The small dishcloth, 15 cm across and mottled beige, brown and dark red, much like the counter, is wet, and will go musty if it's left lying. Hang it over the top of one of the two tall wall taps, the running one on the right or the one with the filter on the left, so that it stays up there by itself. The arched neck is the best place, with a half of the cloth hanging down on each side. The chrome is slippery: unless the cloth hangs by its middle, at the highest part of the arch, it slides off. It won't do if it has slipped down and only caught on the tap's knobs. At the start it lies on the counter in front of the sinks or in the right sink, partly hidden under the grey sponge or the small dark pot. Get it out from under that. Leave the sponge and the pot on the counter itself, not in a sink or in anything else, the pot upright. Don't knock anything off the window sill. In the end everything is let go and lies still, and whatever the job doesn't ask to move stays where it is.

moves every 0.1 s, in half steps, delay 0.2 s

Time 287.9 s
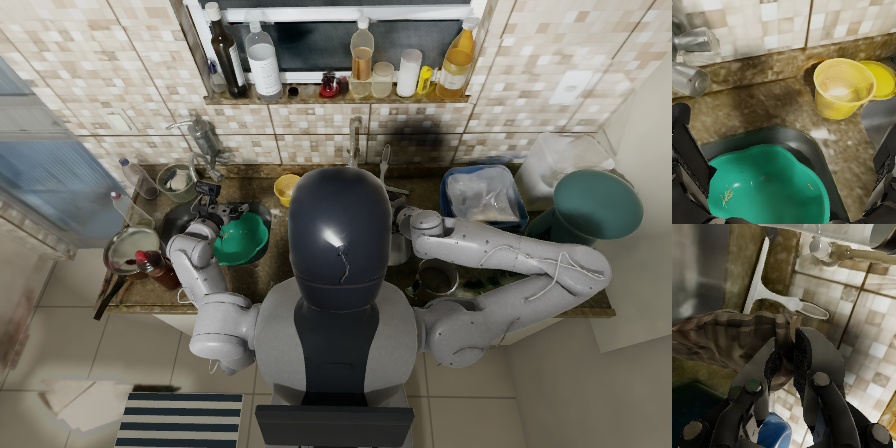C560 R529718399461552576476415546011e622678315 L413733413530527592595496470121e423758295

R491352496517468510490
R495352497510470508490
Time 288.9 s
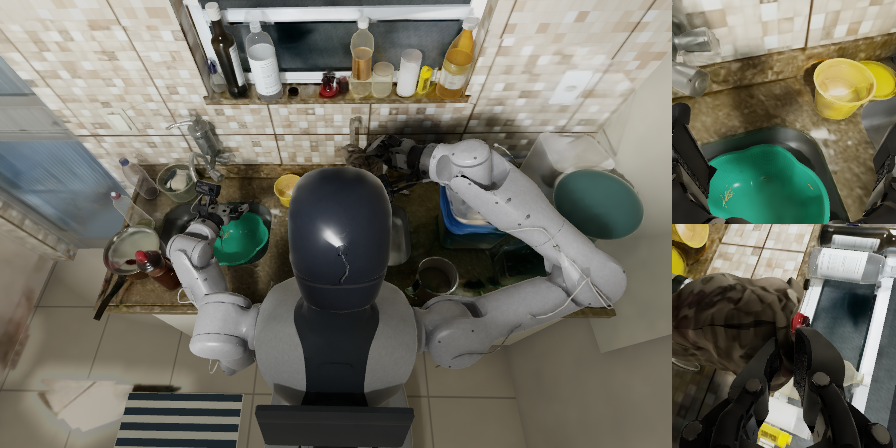C560 R511662399423535553471406520011e616665318 L413733413530527592595496470121e423758295

R402506546503494505490
R425512561503492505490
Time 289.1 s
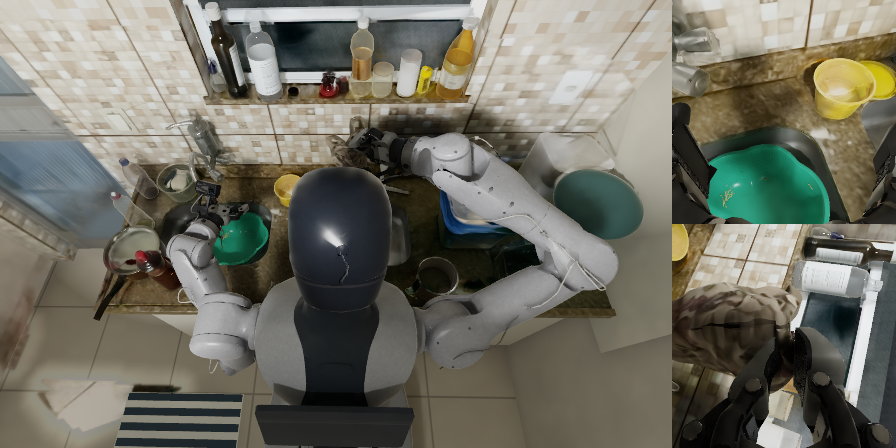C560 R499661402421532552473405517011e611661325 L413733413530527592595496470121e423758295

R446516572501490506490
R476520591499490504490
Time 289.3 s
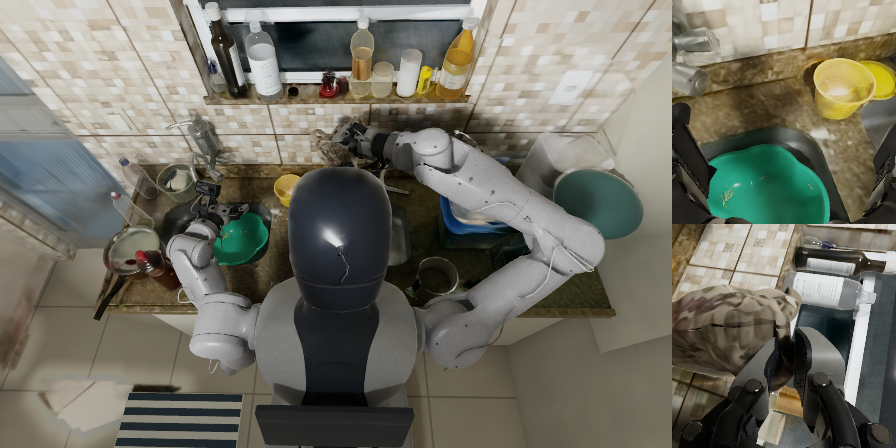C560 R491661408418529550475404514011e606658331 L413733413530527592595496470121e423758295

R493524601499488502490
R506524610501490504490
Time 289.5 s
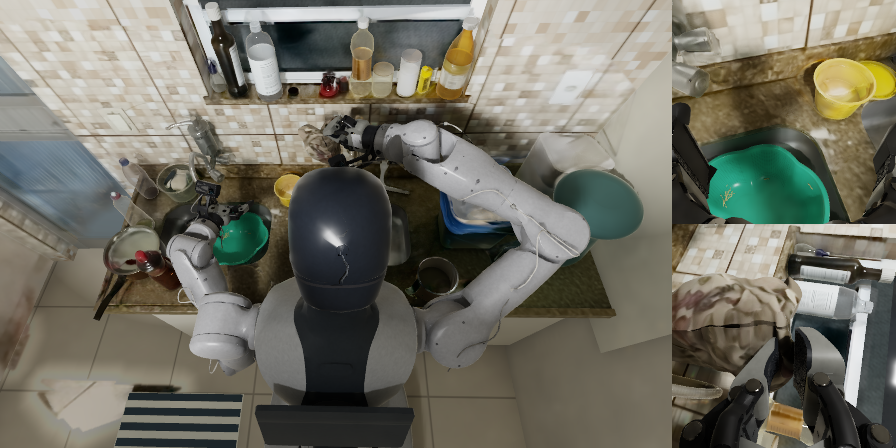C560 R487662415416527546476404512011e601658337 L413733413530527592595496470121e423758295

R509526609501490504490e449530560
R507520568e469522539
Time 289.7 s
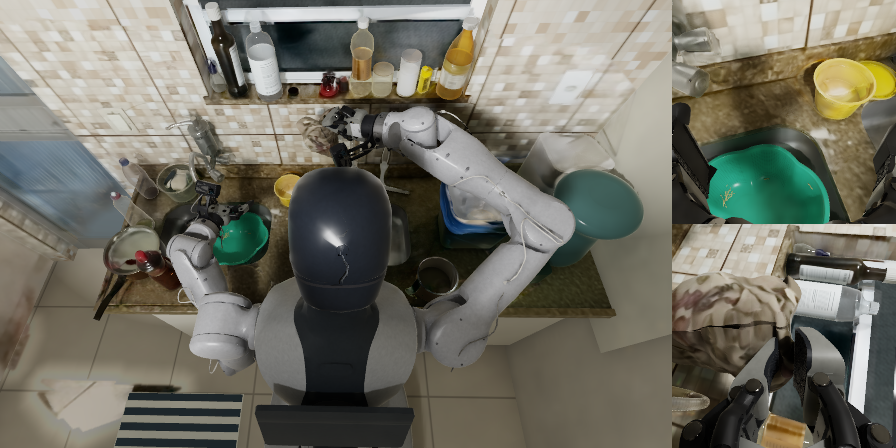C560 R487663426413525543477403510011e597660342 L413733413530527592595496470121e423758295

R503510526
hold
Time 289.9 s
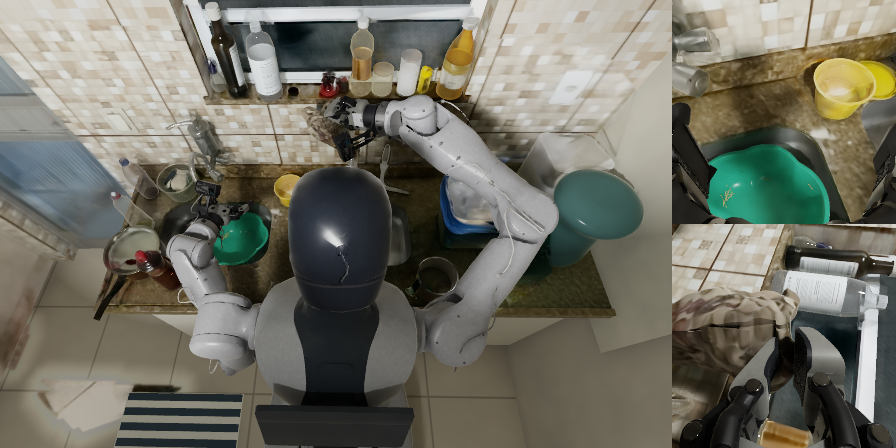C560 R489666434412525541477403510011e594662346 L413733413530527592595496470121e423758295

hold
hold
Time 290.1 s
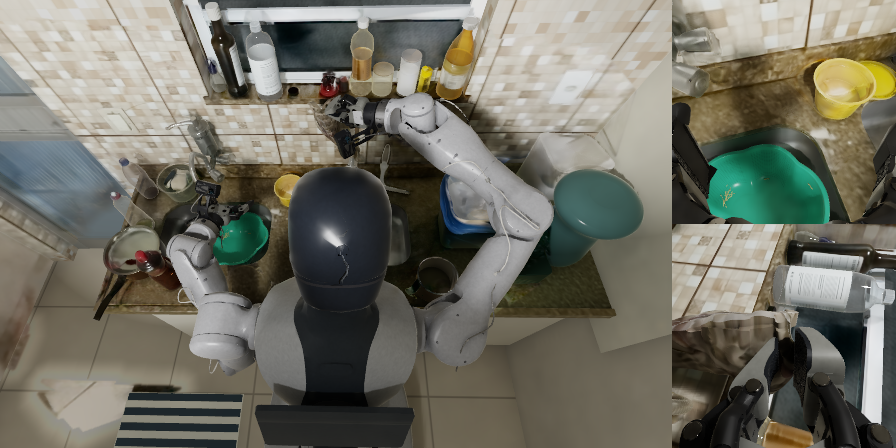C560 R488666434412525541477403510011e593662347 L413733413530527592595496470121e423758295

hold
hold
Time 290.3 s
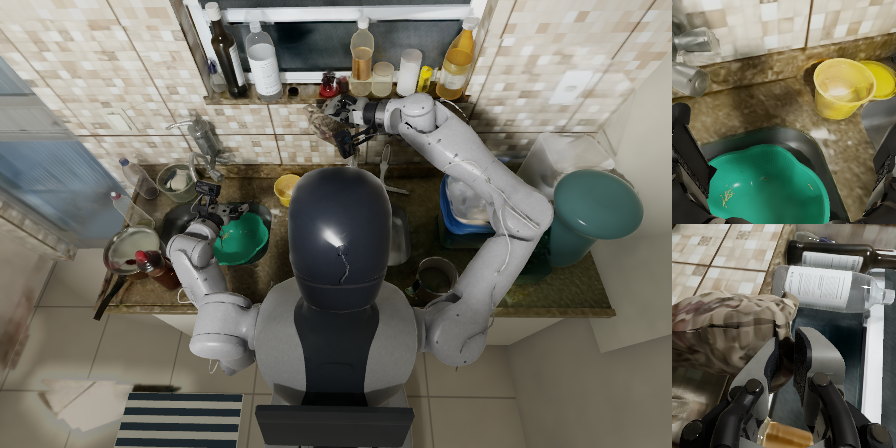C560 R488666434412525541477403510011e593662347 L413733413530527592595496470121e423758295

hold
hold
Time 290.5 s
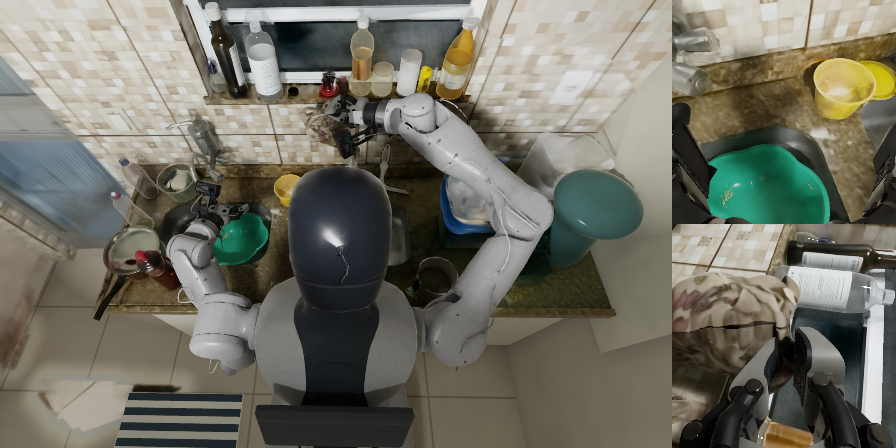C560 R488666434412525541477403510011e593662347 L413733413530527592595496470121e423758295

hold
hold
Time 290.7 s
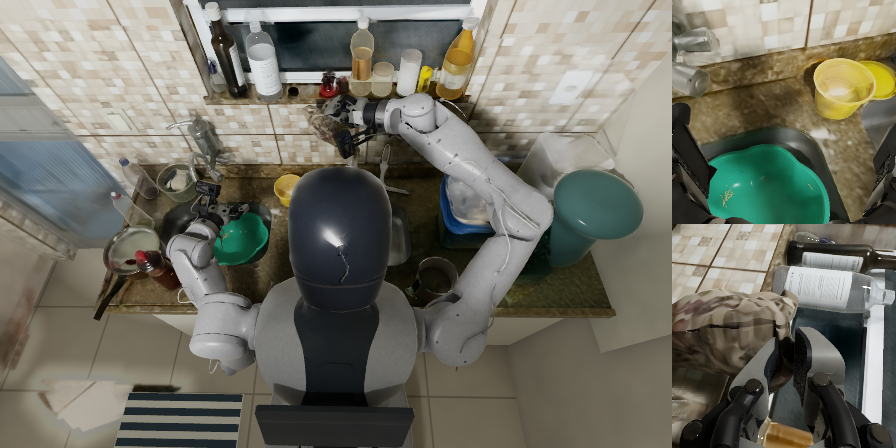C560 R488666434412525541477403510011e593663347 L413733413530527592595496470121e423758295

hold
hold
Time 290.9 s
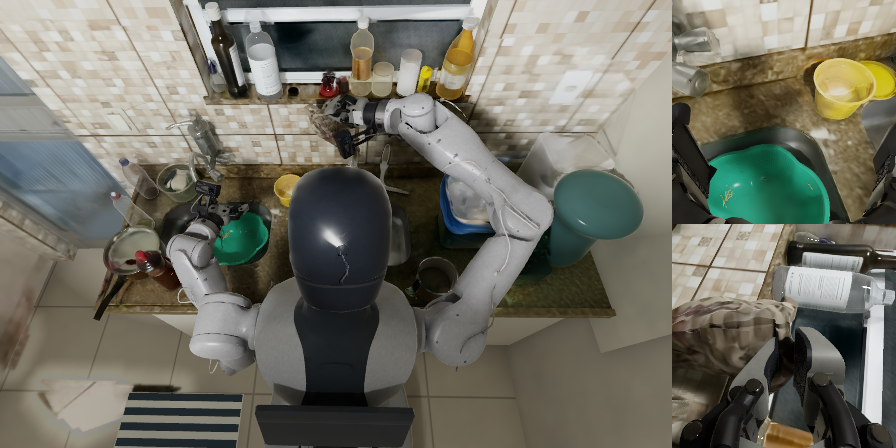C560 R488666434412525541477403510011e593663347 L413733413530527592595496470121e423758295

hold
hold
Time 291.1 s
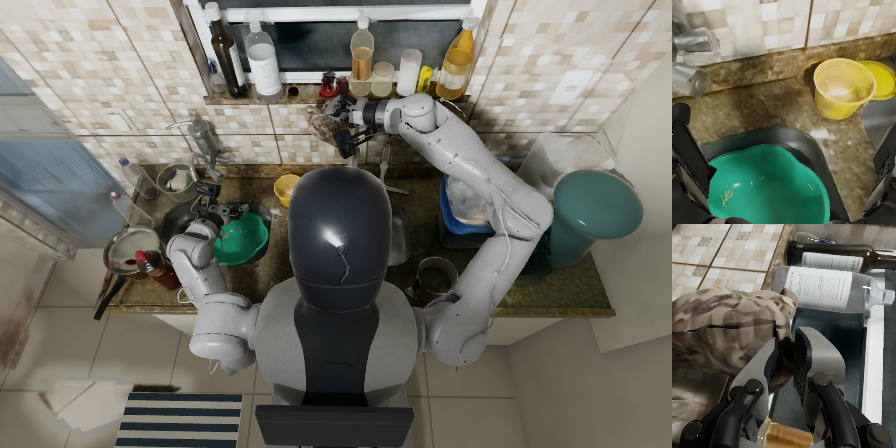C560 R488666434412525541477403510011e593663347 L413733413530527592595496470121e423758295

hold
hold
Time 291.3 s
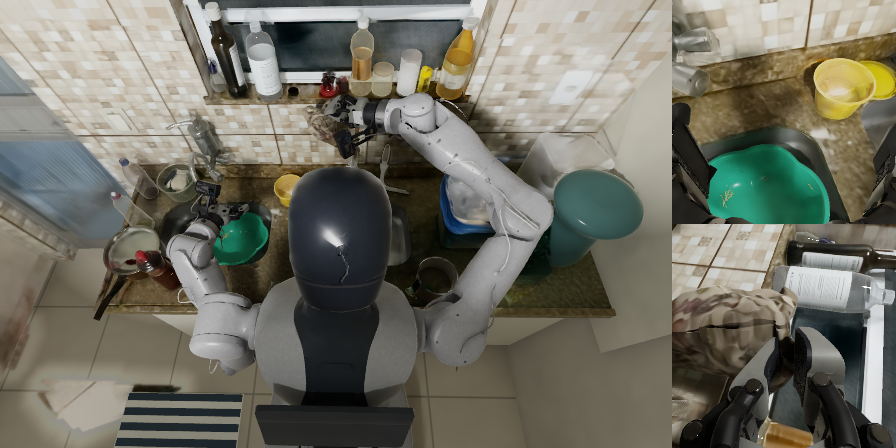C560 R488666434412525541477403510011e593663347 L413733413530527592595496470121e423758295

hold
hold
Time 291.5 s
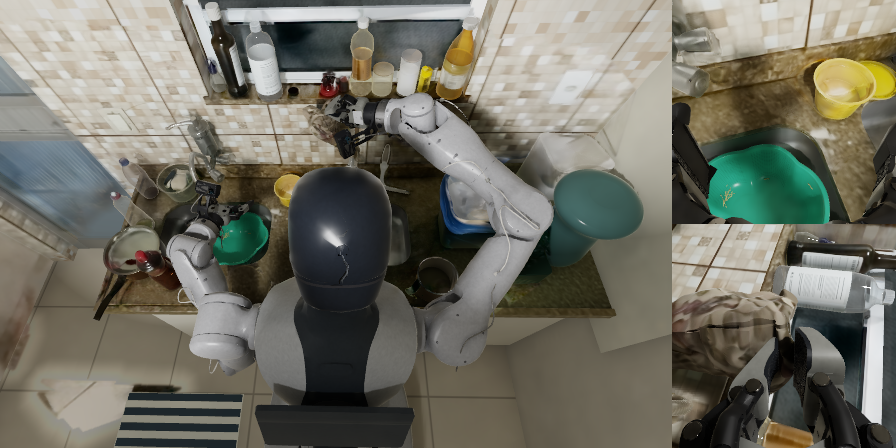C560 R488666434412525541477403510011e593663347 L413733413530527592595496470121e423758295

R525510500516490492490
R551520497533480485490
R567528505531484486490
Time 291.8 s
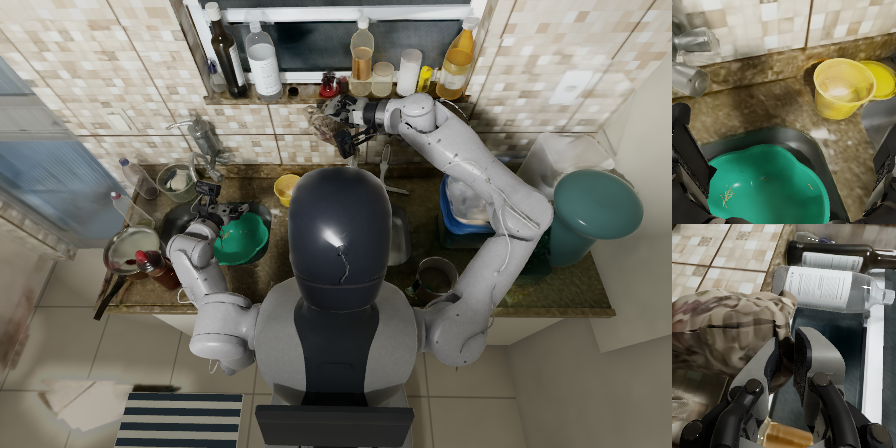C560 R489666434411525539476403507011e593663347 L413733413530527592595496470121e423758295

R565528504526488489490
R563528503515492494490
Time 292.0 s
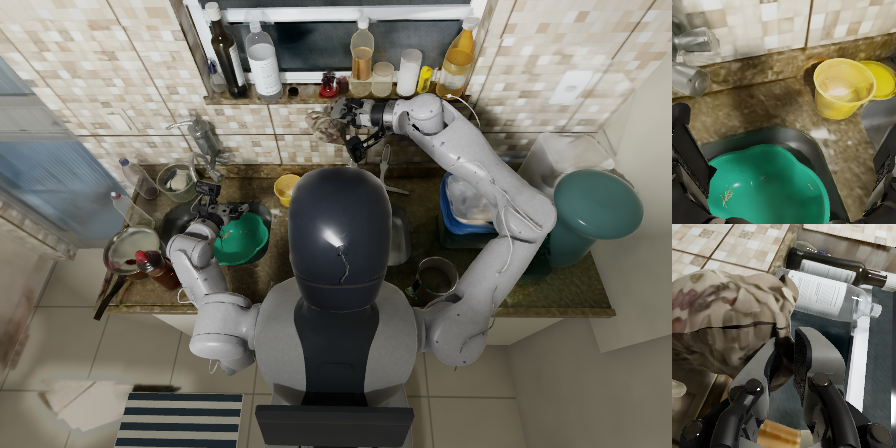C560 R495668433410525535470405489011e596664345 L413733413530527592595496470121e423758295

R563528504506494499490
R564526506
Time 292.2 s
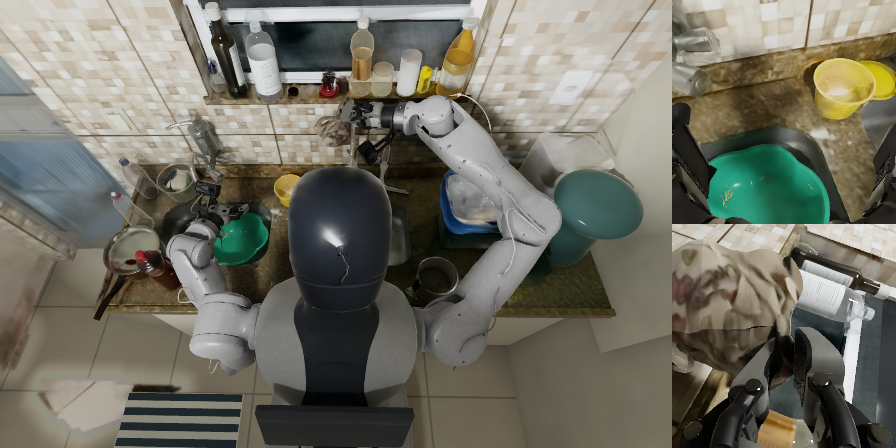C560 R501671433409525533468407482011e599665344 L413733413530527592595496470121e423758295

R562526507500498500490
R536516505
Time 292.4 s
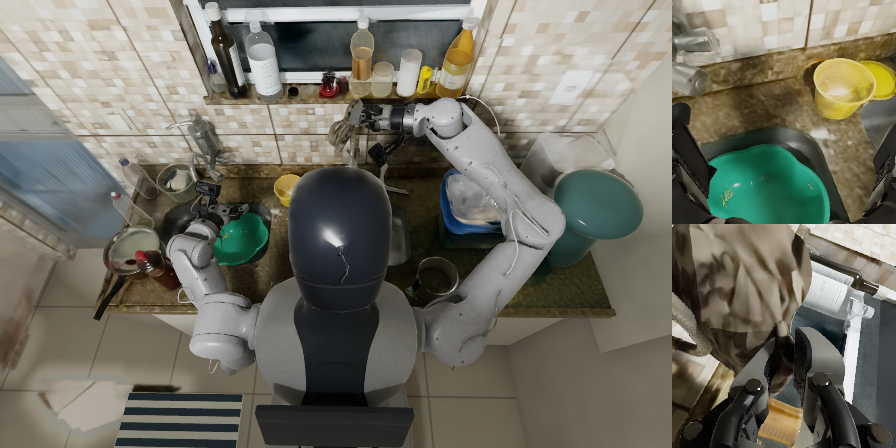C560 R507673433408524531469407480011e601667342 L413733413530527592595496470121e423758295

R516508506
R502504501
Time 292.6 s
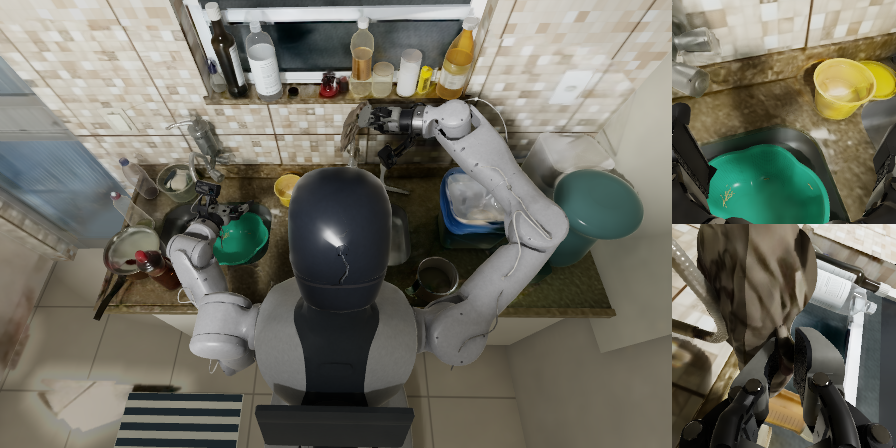C560 R511674434408524531469407480011e602668342 L413733413530527592595496470121e423758295

hold
hold
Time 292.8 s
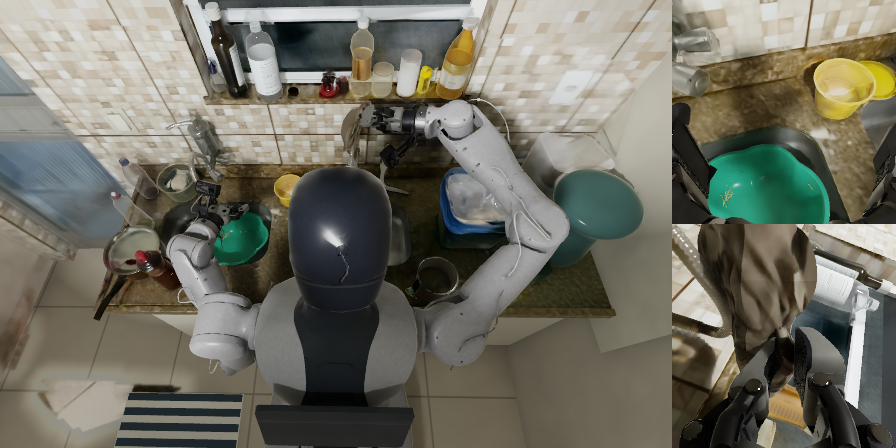C560 R511674434408524531469407479011e603668342 L413733413530527592595496470121e423758295

hold
hold
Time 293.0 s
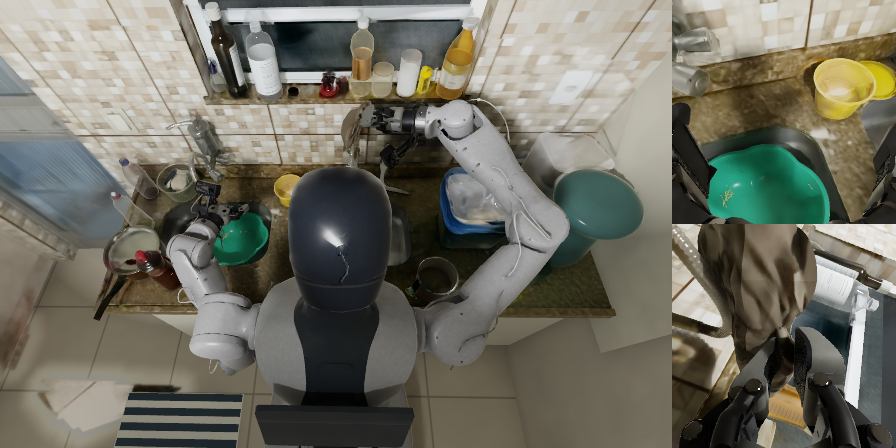C560 R511675434408524531469407480011e603668342 L413733413530527592595496470121e423758295

hold
hold
hold
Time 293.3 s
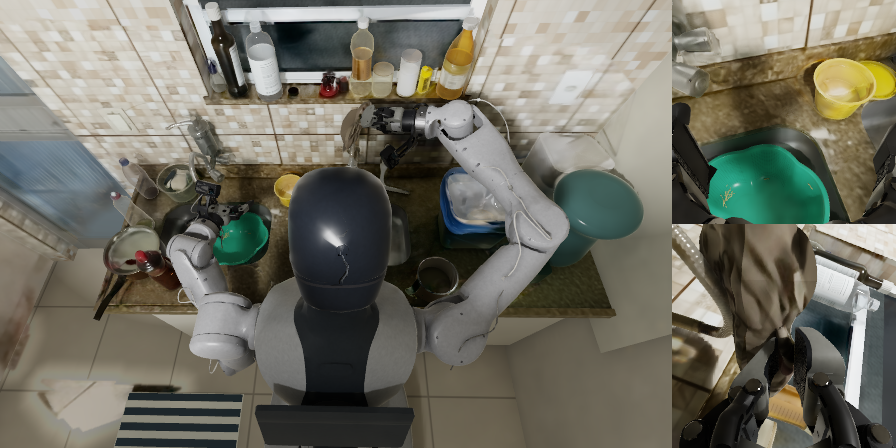C560 R511675434408524531469407480011e603668342 L413733413530527592595496470121e423758295

hold
hold
hold
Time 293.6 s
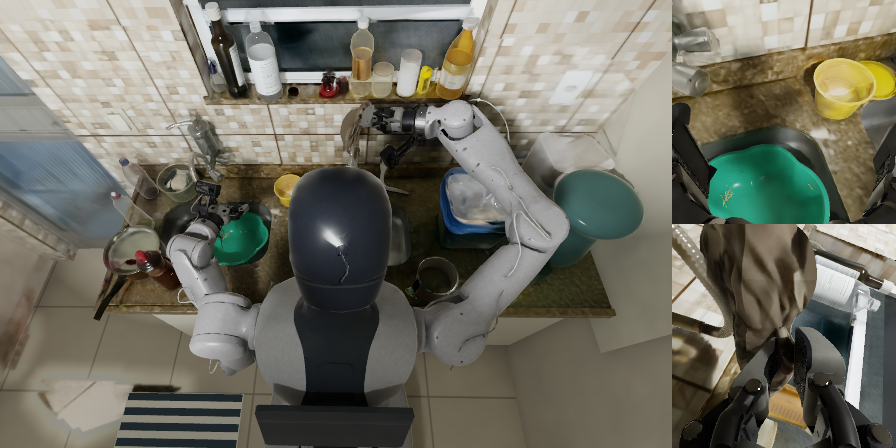C560 R512675434408524531469407480011e603668342 L413733413530527592595496470121e423758295

hold
hold
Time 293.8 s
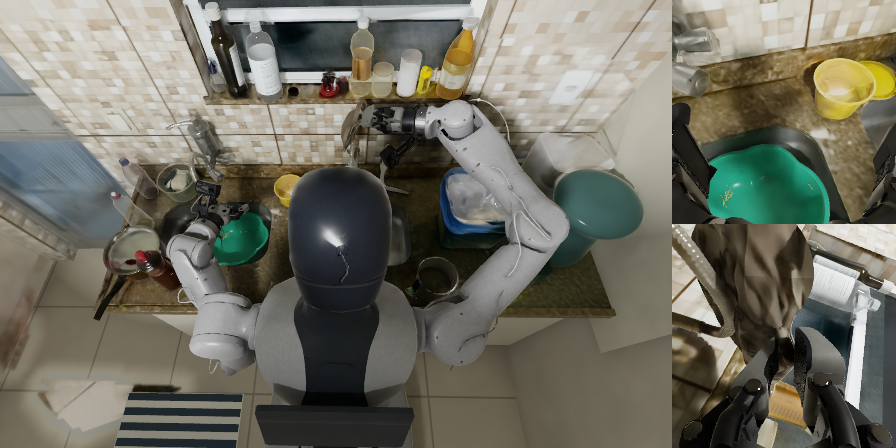C560 R512675434408524531469407480011e603668342 L413733413530527592595496470121e423758295

hold
hold
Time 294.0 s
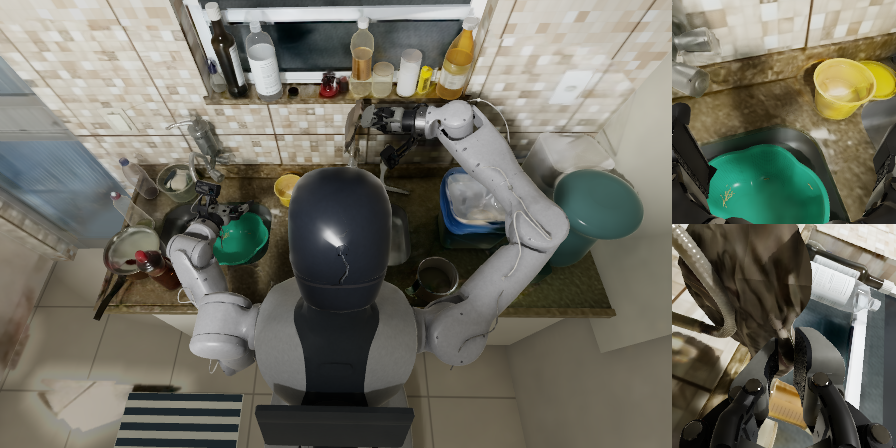C560 R512675434408524531469407480011e603668342 L413733413530527592595496470121e423758295

hold
hold
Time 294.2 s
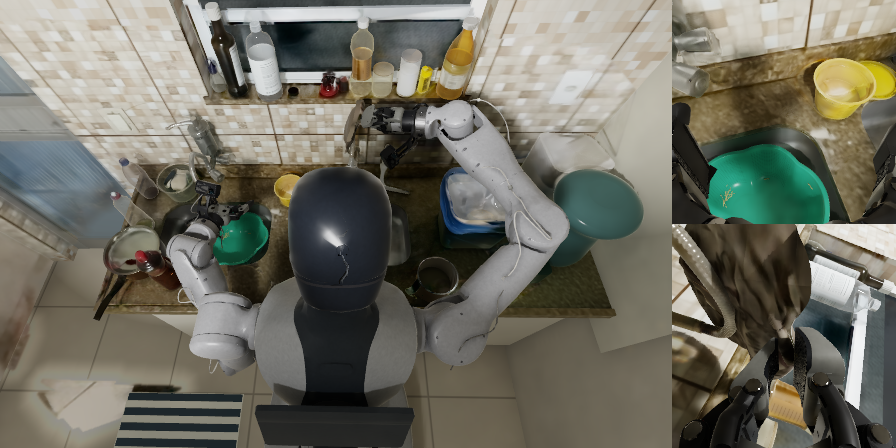C560 R512675434408524531469407480011e603668342 L413733413530527592595496470121e423758295

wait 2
R516518504494500508490
R531536507487498516490
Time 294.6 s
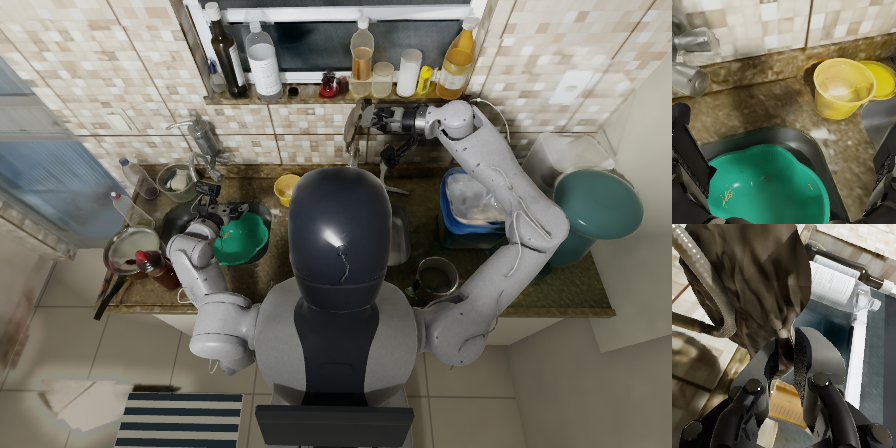C560 R512675434408524531469407480011e603669342 L413733413530527592595496470121e423758295

R538546511484498519490
R534546512484500519490
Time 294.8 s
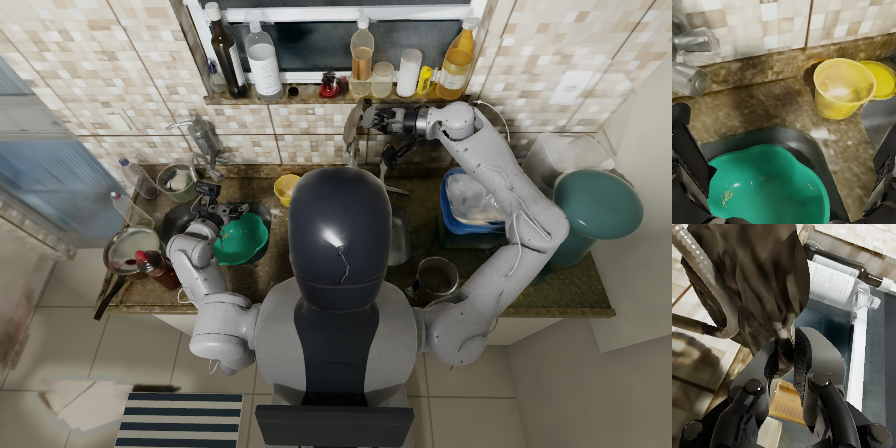C560 R514678434406520529474405483011e604671342 L413733413530527592595496470121e423758295

R523546511486500518490
R514548507488500518490
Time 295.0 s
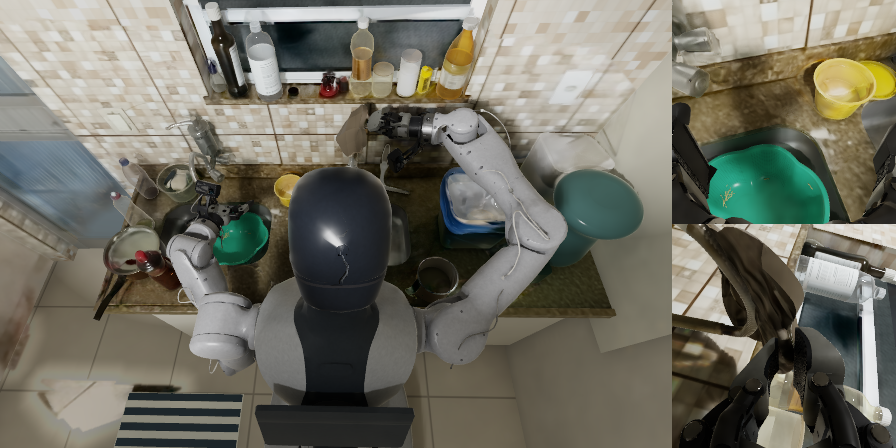C560 R518682436405516528481403488011e605675342 L413733413530527592595496470121e423758295

R507530504492500510490
R500526502494500508490
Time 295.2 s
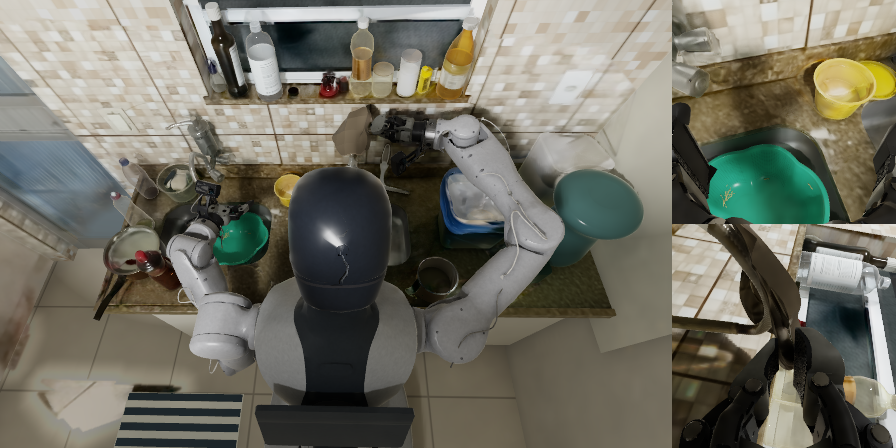C560 R519687436404511527487401492011e605678343 L413733413530527592595496470121e423758295

R497524503494500510490
R497530503494500510490
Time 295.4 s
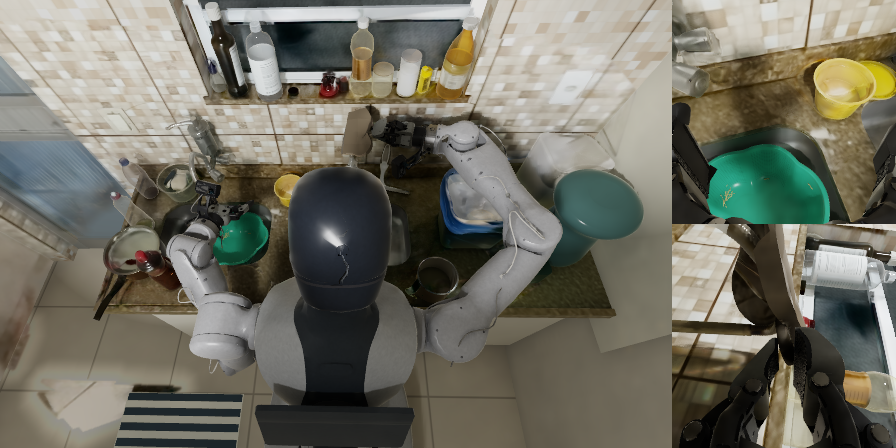C560 R519689437404508527490401494011e605680343 L413733413530527592595496470121e423758295

R496518501498500507490
R496514501497500505490
